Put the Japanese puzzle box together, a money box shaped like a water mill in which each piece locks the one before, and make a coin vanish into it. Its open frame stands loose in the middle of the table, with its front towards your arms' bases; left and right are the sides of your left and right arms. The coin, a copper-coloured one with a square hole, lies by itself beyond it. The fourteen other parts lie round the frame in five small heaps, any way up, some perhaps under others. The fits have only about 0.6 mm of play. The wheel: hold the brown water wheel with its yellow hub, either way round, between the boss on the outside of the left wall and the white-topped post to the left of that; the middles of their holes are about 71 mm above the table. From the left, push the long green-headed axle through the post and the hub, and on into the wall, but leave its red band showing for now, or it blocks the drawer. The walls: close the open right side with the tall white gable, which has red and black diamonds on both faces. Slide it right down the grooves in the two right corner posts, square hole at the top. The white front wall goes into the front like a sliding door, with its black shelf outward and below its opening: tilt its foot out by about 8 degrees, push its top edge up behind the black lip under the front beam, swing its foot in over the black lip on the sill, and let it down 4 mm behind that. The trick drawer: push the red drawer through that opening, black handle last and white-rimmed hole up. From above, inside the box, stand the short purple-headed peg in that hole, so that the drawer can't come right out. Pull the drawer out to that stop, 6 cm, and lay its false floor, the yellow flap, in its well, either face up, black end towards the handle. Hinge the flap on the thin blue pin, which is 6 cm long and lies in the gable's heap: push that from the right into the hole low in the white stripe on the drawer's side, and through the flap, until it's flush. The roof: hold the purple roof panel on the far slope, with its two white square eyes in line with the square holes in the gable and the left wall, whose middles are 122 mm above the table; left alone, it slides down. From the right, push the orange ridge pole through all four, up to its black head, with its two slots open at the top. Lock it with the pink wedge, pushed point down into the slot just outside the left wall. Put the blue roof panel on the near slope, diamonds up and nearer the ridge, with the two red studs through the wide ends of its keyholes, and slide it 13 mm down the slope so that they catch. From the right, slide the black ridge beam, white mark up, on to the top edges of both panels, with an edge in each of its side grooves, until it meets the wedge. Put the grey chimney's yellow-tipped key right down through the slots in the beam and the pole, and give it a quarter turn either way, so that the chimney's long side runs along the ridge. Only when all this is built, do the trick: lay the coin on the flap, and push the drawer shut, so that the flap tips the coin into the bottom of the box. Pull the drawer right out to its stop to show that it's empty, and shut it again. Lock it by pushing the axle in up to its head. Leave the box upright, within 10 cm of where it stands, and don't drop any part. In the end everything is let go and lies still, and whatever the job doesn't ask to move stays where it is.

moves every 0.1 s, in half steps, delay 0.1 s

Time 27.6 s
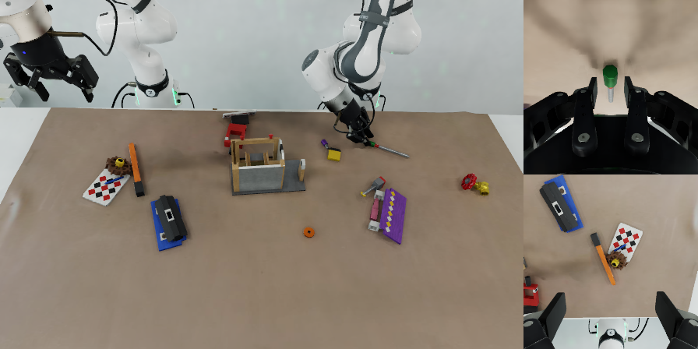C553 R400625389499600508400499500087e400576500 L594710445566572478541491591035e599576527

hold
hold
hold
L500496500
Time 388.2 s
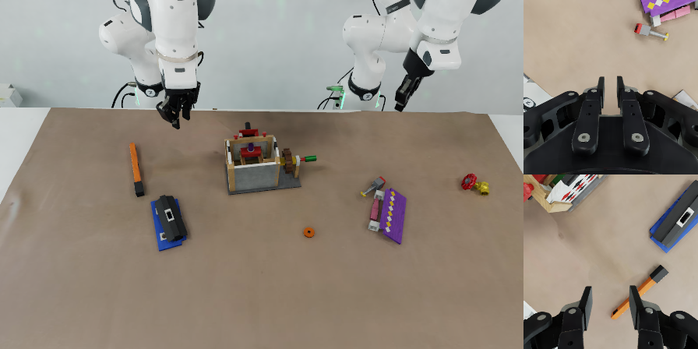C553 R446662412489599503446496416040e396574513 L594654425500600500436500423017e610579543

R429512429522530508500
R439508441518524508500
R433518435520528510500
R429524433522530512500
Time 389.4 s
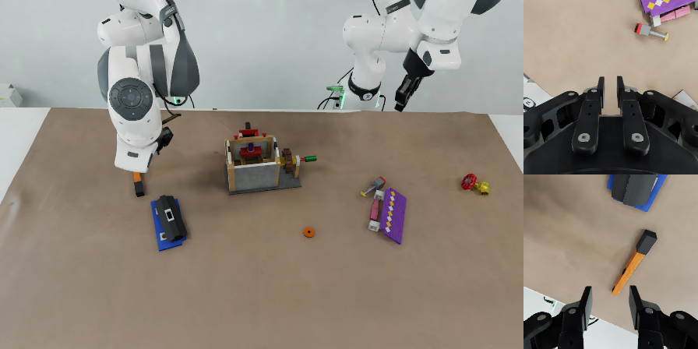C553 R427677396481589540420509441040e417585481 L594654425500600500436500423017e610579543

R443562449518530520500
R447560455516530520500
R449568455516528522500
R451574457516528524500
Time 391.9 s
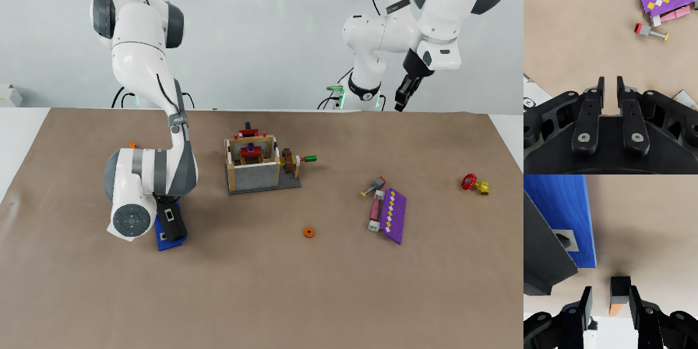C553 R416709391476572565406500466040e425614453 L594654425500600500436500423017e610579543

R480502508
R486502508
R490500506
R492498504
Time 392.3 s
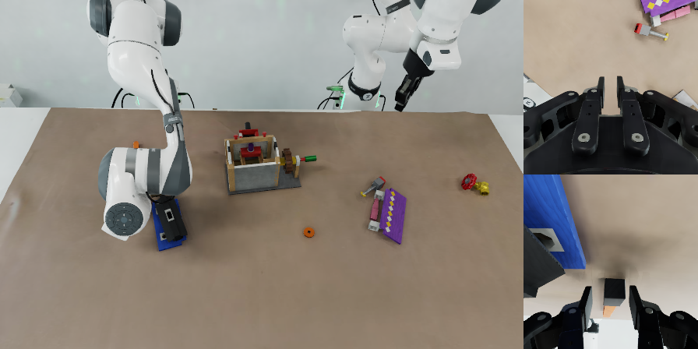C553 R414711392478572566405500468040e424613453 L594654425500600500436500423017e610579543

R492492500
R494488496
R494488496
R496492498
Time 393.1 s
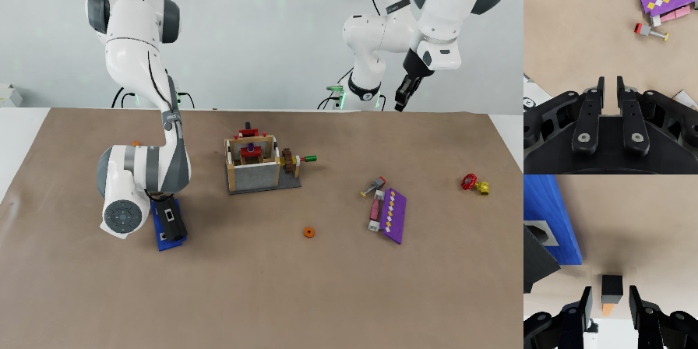C553 R413709392477572565405499467040e423611454 L594654425500600500436500423017e610579543

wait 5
R498502502500508502500
R496504508500516504500
R496504508500514502500
R500502508500510500500
R506502506500506498500
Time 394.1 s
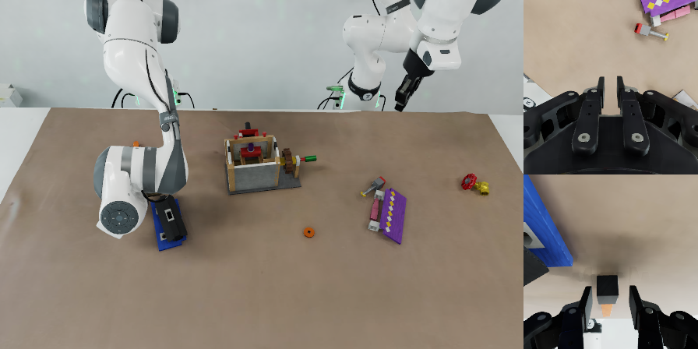C553 R411710392478572566404496472040e423611454 L594654425500600500436500423017e610579543

R510500504
R512500502
R512500502
R512500502
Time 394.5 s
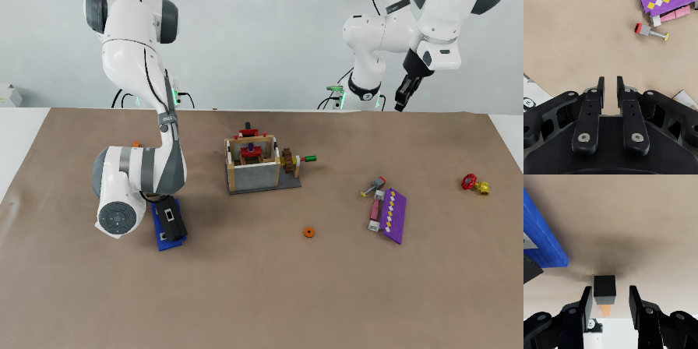C553 R412710392478572566404496473040e422611454 L594654425500600500436500423017e610579543

R508500502
R504498502
hold
hold
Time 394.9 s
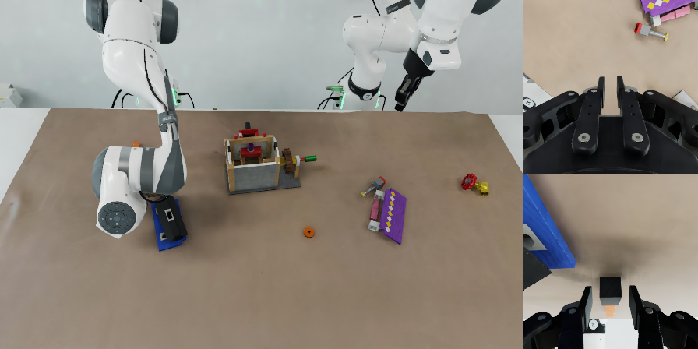C553 R413710392480572566404498473040e422611454 L594654425500600500436500423017e610579543

hold
hold
hold
hold
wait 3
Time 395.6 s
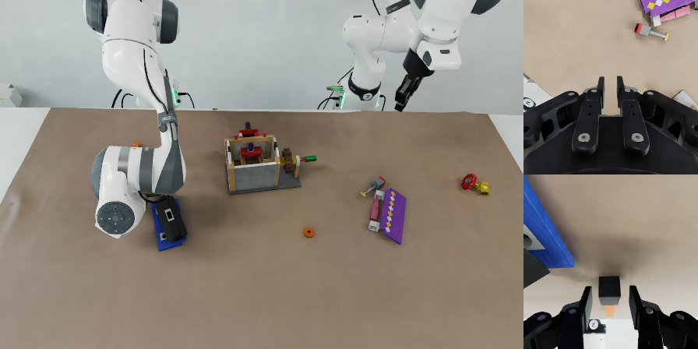C553 R412710392480572566404497474040e422611454 L594654425500600500436500423017e610579543

R500500504
R500504506
R498506506
R498508506
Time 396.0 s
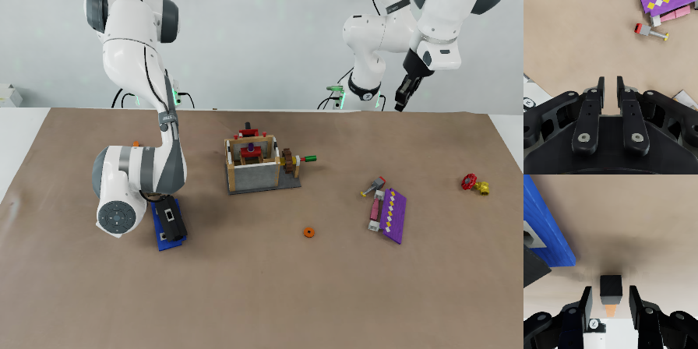C553 R413710393480572567404497474040e423611454 L594654425500600500436500423017e610579543

R498510504
R498510502
R496510502
R496510502
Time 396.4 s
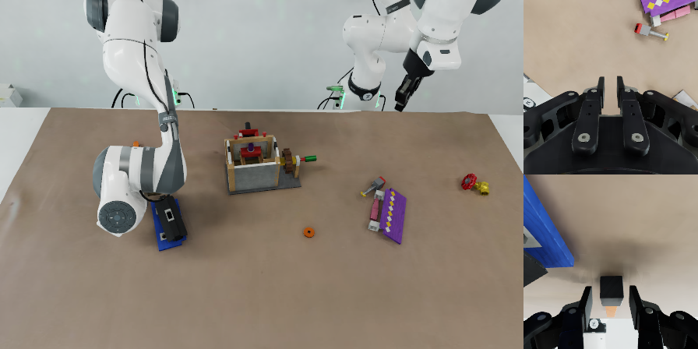C553 R412711394480572567404498474040e423611454 L594654425500600500436500423017e610579543

R498508500
R498506498
R500504498
R500502496
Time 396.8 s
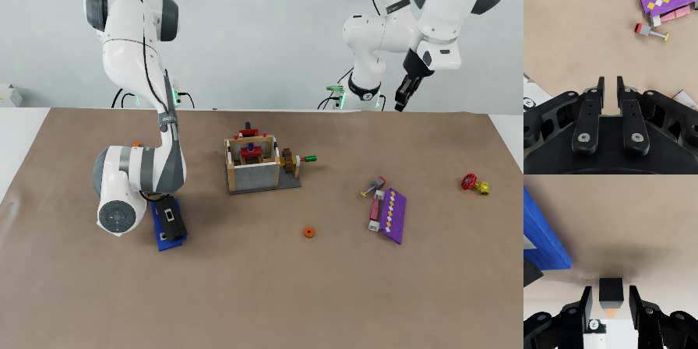C553 R412712395480571567403498474040e423610455 L594654425500600500436500423017e610579543

R500502496
R498502496
hold
hold
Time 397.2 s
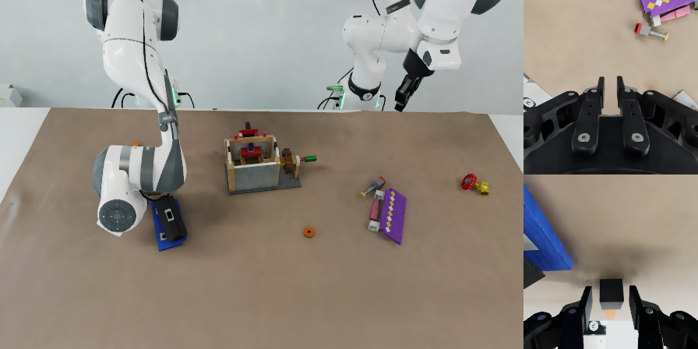C553 R412712395480572566404498474040e423610455 L594654425500600500436500423017e610579543

R498502500500500500460
R498500500500500500460
R498500500500500500462
R498500500500500500478
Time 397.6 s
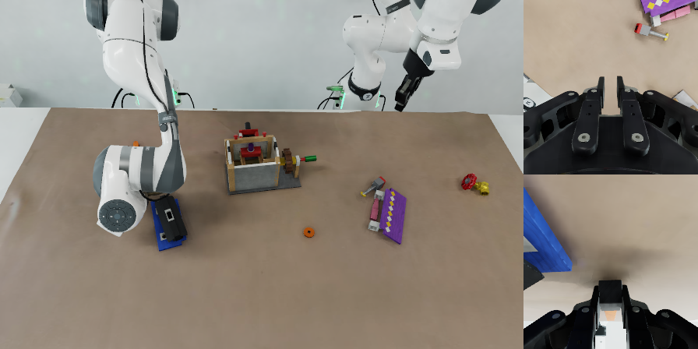C553 R412712395480572566404498474022e423610455 L594654425500600500436500423017e610579543

R498500500500500500478
R498500500500500500478
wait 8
R500488498 L502500488502484504540
R500476498 L504500478504468508540
R500452498 L506504468506456510540
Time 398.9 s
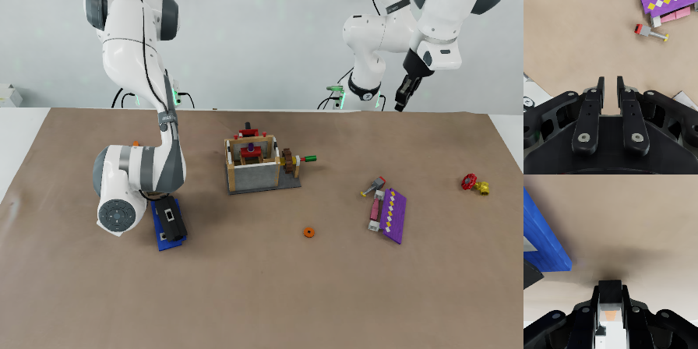C553 R412712394480573566403498474022e422609455 L595654425500600500440500420031e609579543

R500432500 L507506458508450514540
R498430504506516508490 L505510448510446516540
R496438506508530514490 L503514442510446516530
R494456502512542518490 L503522440512446516517
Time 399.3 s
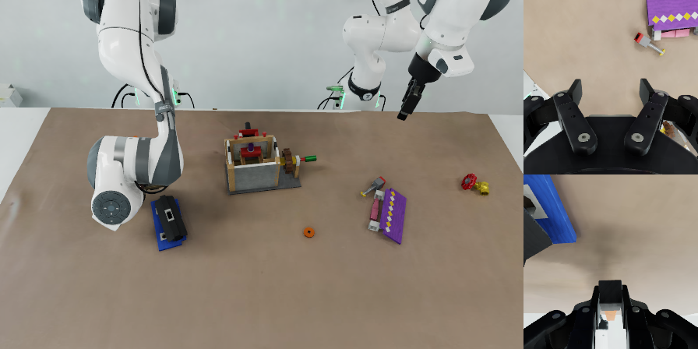C553 R412703396482572567402495479022e421607456 L596657421495600501463499407083e608578538

R498472498514548518490 L503526438514446516500
R502478494516550520490 L505532438514446516500
R502484490518548522490 L505534436514446516500
R504486486520546522490 L505538436514446514500
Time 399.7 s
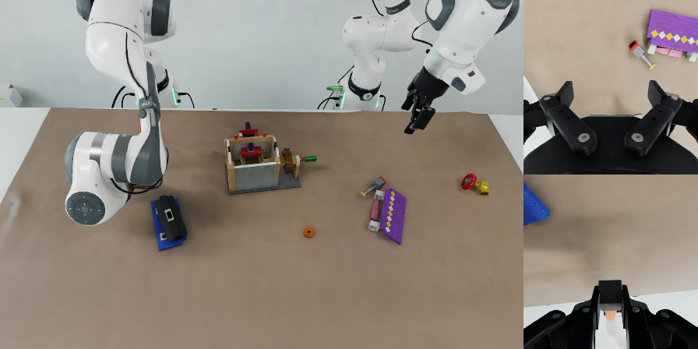C553 R410697398493567574401486503022e418608455 L597662414488599504489503401087e606576530

R506486486522546524490 L505540434516446514500
R506482484522544524490 L505544434516446514500
R504480484524544524490 L505548432518446514500
R504478486524542526490 L507552432518446514500
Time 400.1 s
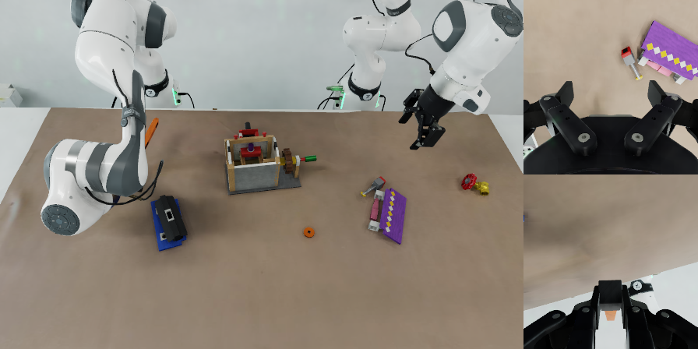C553 R410694399503561579406475522022e415612451 L598668408483598506513509401087e606576521

R504476486526542526490 L507554432518446514500
R504474488526540526490 L507554430518446512500
R504474488528540526490 L507556430520446512500
R502474490530538526490 L507556432520448512500
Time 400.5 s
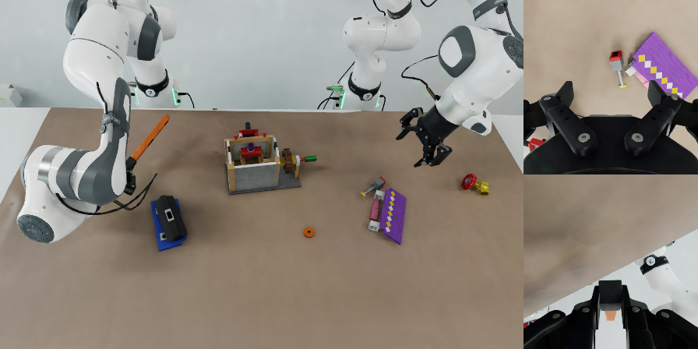C553 R409689399516552584419458541022e410618447 L600678400476597509541519411087e605577508

R502474490532536526490 L507556430520448512500
R500474490532534528490 L509556432522448512500
R500476490534532529490 L509556432522448512500
R500476492534530529490 L509556432522448512500
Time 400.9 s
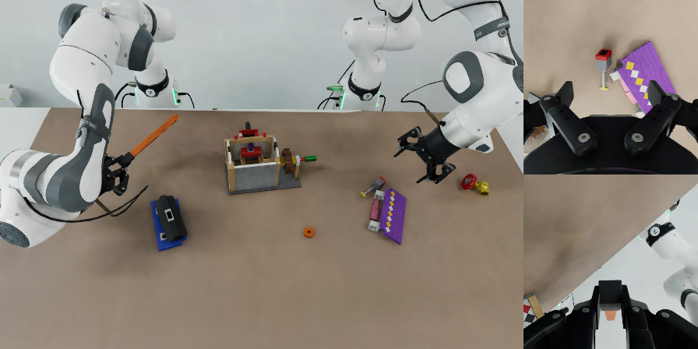C553 R408683399527542586436441549022e405622444 L601687393470595512562529427087e605580496

R500476494536528527490 L507554434524448510500
R500476494536528527490 L507552436524448510500
R498478496538526527490 L505550438524450510500
R498480496540524529490 L503552444524452510500
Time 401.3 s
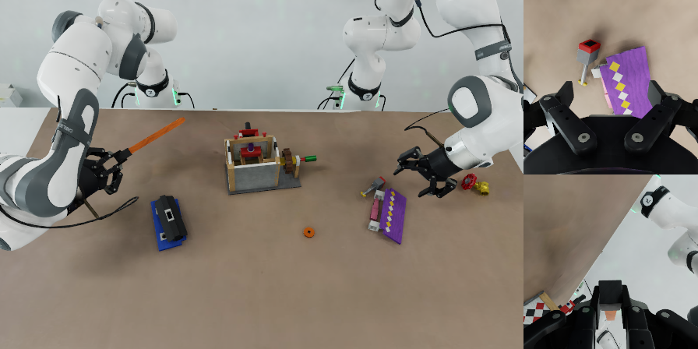C553 R408678400538533587454425548022e400626442 L602696387464592513577537449087e606584485

R498482496540522527490 L499550450524458510500
R498490496530514518490 L497536462518470510500
R498494498526510516490 L490530472512482508500
R500496498524506514490 L486524482506490508500
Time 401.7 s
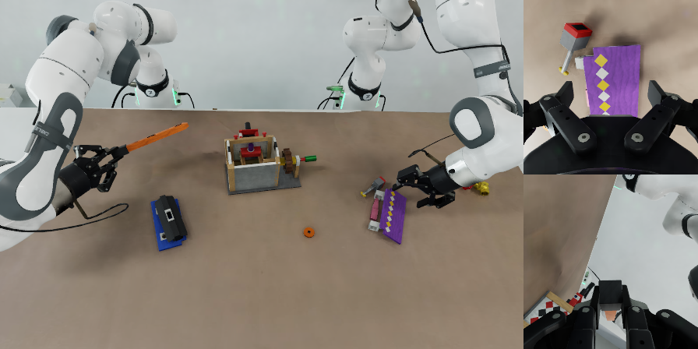C553 R407675400545524586469414541022e396628441 L602704383461591515584542466087e606588478

R504494498524506512490 L484520486504494508500
R504496498520504510490 L482518488502496508500
R502498498518502508490 L482518488500496506500
R500496498526506512490 L482514486500496506500
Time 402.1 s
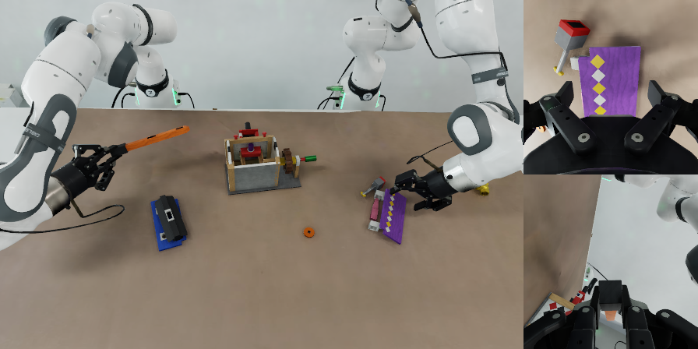C553 R407674400548520585477409535022e394629441 L602706383460590517584544468087e606589476

R500492500534512517490 L484508486498496506500
R498492500542516521490 L486506486498496506500
R496494502546516523490 L486504488498496506500
R496498504550516523490 L486504488
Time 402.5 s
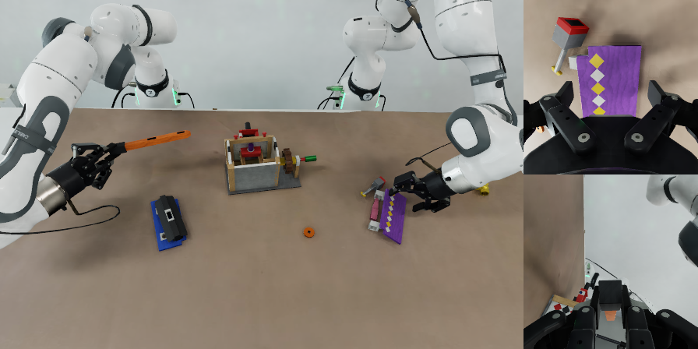C553 R406671399554513583490403521022e392631441 L601707383459590516584544468087e606590475

R498500506550516521490 L486504490
R502502506538510513490 L490504492
R504502504524504504490 L494504494
R506500504514498500490 L498502494
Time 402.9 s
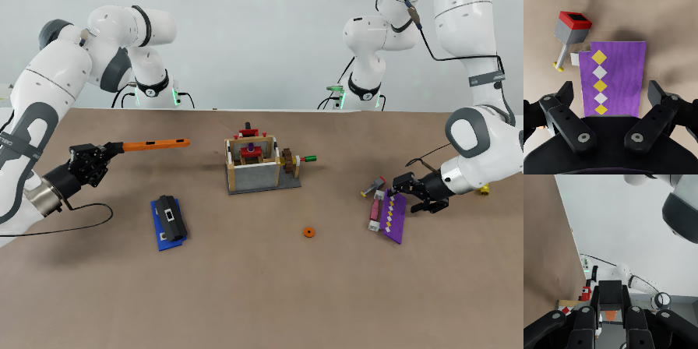C553 R405672400560504580501400504022e390632441 L600708382457589515584545470087e606590475

R508498502510496498490 L500500496
R508498500508496498490 L500498496
R508500500508496498490 L500496496
R506504500506496498490 L502498496
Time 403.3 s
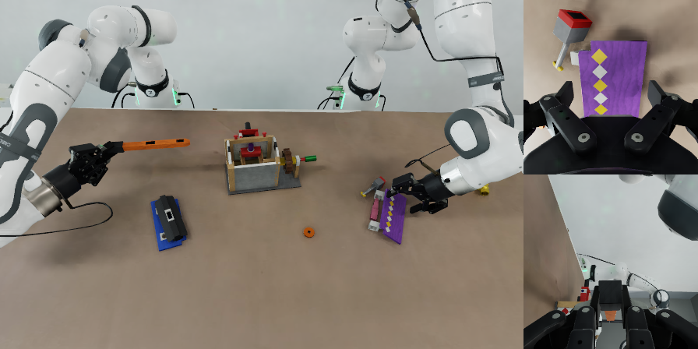C553 R405671400561501580501400501022e390632441 L600708382457589515584546470087e606590474

R504508500 L502498496
R502508500
R500504498
hold
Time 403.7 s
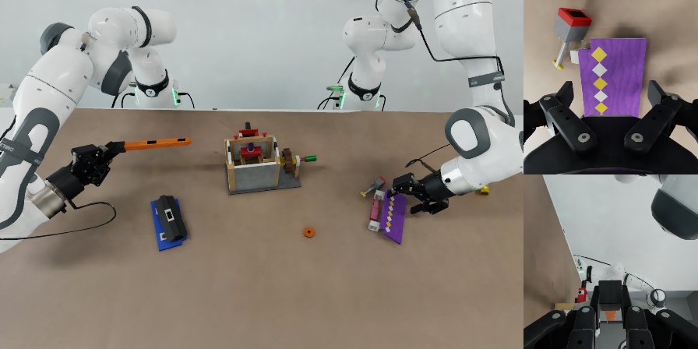C553 R406672400560499580500400499022e390634440 L600707381457589515584545469087e606590474

R498498498
R498498498
R498498500
hold
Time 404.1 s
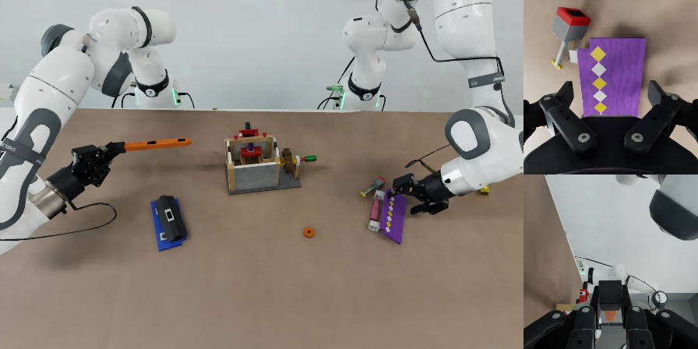C553 R406671400559500581501400500022e391635440 L600708381457589515584545469087e606590474

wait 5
L498502504502502500500
L496506506
L498508504
L498506502
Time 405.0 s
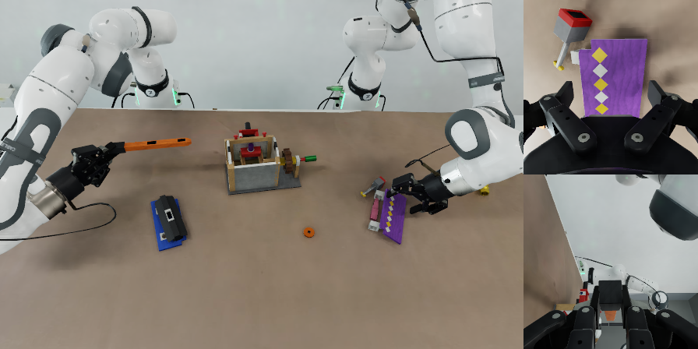C553 R406671400559500581501400500022e390635440 L599708381457589516583546469087e606590474

L498504502
hold
L498504502
L496508502
L494510502
L494512502
